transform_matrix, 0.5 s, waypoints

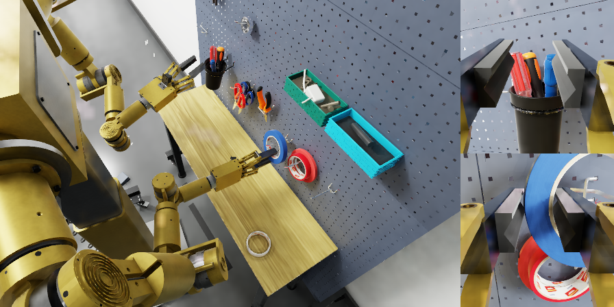R 544 -83 163, 99 12 -6, 6 1 100, 24. L 411 272 332, 92 37 16, 39 -90 -17, 32. Camera 198 -560 984, 22 54 -82, 93 -38 0
right matrix: -0.117 0.062 0.991 0.544 0.993 0.005 0.117 -0.083 0.002 0.998 -0.062 0.163; gripper: 0.024
left matrix: -0.081 0.394 0.915 0.411 -0.220 -0.903 0.369 0.272 0.972 -0.172 0.160 0.332; gripper: 0.032

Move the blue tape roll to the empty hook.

right matrix: -0.127 0.057 0.990 0.503 0.992 0.010 0.127 -0.088 -0.002 0.998 -0.058 0.174; gripper: 0.000
left matrix: -0.082 0.394 0.915 0.411 -0.220 -0.903 0.369 0.272 0.972 -0.171 0.161 0.332; gripper: 0.033
